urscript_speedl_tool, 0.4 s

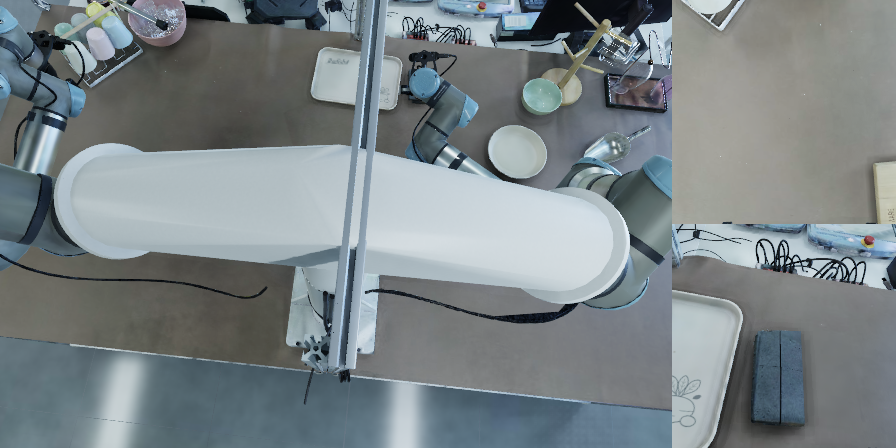R 299 1313 881, 18 85 49, 98 -18 -5, 88. L -748 1165 737, -2 100 -3, 99 2 -15, 87. Camera 1449, 1 95 31, 100 -1 0

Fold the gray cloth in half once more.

halt
